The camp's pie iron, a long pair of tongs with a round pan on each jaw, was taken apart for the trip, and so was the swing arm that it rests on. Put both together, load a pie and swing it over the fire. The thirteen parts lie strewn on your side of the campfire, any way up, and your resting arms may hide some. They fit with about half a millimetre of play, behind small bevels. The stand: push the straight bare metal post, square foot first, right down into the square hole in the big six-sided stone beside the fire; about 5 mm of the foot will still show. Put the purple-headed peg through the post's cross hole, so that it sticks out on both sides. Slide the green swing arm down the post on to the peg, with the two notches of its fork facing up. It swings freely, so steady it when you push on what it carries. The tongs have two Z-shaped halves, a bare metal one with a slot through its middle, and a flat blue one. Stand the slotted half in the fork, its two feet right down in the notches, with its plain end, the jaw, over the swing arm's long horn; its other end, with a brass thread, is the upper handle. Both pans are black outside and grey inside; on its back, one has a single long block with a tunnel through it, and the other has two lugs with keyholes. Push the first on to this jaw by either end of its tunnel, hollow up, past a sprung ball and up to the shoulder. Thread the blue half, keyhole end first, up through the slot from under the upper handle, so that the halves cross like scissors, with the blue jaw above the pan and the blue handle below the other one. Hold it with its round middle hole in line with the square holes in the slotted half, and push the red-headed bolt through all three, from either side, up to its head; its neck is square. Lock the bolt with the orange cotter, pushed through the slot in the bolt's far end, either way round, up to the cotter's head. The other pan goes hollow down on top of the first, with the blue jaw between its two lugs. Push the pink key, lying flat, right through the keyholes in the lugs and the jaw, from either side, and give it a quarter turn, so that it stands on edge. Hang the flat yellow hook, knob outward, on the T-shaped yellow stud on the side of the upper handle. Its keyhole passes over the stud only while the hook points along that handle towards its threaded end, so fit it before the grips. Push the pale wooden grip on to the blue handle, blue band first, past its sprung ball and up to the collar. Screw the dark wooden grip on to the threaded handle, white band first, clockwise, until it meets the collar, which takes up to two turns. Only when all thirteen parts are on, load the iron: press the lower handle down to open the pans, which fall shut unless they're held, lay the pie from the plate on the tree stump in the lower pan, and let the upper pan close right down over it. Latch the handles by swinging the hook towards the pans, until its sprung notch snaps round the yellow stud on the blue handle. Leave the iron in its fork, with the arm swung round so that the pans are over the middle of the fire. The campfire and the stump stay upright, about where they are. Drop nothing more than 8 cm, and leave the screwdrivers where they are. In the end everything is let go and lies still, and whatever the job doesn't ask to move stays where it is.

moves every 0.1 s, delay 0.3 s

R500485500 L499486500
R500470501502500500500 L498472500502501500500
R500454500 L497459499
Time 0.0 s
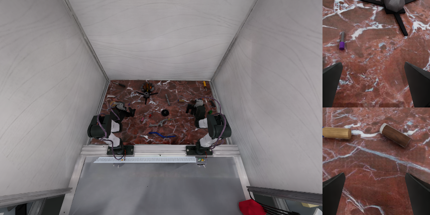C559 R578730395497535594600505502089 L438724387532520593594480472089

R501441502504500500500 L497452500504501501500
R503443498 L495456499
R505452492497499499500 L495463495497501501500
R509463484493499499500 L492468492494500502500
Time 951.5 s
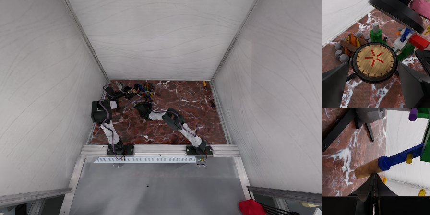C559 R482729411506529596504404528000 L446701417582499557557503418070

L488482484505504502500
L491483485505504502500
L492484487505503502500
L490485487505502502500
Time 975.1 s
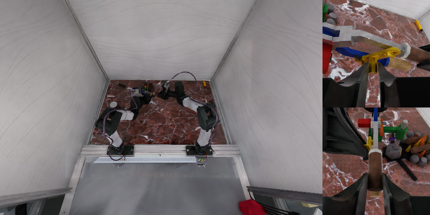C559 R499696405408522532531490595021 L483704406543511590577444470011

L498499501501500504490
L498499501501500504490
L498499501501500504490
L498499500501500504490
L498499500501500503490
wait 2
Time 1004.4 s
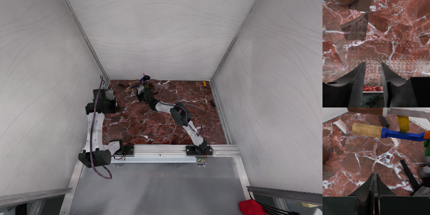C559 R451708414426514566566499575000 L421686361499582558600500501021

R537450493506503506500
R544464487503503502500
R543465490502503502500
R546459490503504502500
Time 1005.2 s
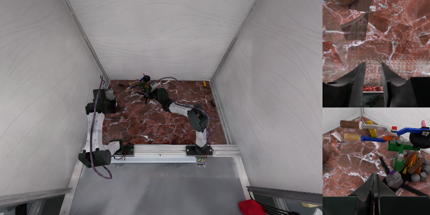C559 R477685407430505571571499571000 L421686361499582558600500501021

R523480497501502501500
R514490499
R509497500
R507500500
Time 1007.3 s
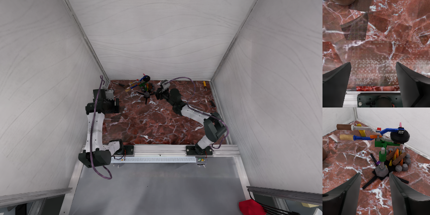C559 R496673397432502574574500568055 L421686361499582558600500501076

R506505494500500499505
R506502493
R506498493
R506497493
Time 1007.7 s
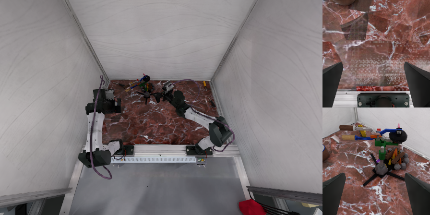C559 R500672394432501574574500568088 L421686361499582558600500501088

R506500494
R506503494
R504504496
R502504498
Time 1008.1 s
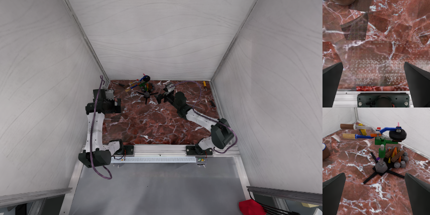C559 R501671392432499574574500568088 L421686361499582558600500501088

R500503500
R499504501
R499504501
R499504501
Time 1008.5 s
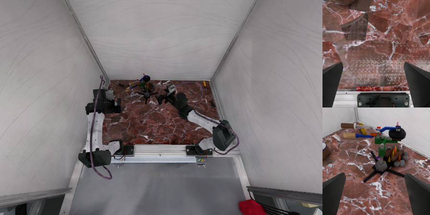C559 R503671390432499574574499568088 L421686361499582558600500501088

R499503501
R499503501
R499503501
R499503501
R499503501
R499503501
R499503501
R499502501
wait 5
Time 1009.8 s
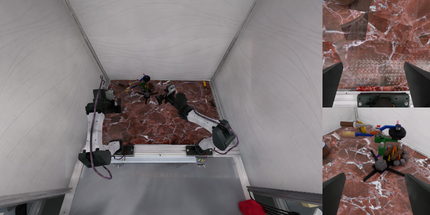C559 R503672391432500574574499568088 L421686361499582558600500501088

hold
hold
hold
hold
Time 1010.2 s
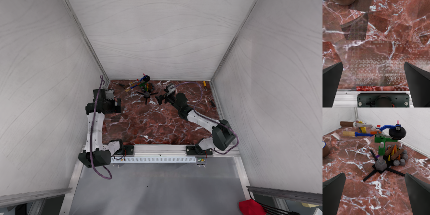C559 R503672391432500574574499568088 L421686361499582558600500501088

hold
hold
hold
hold
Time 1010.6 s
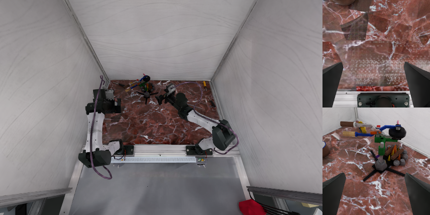C559 R503672391432500574574499568088 L421686361499582558600500501088

hold
hold
hold
hold
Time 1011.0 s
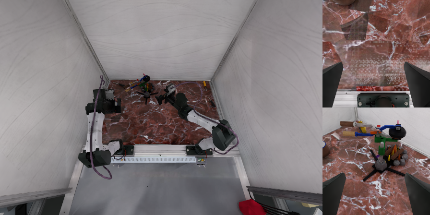C559 R503672391432500574574499568088 L421686361499582558600500501088

done
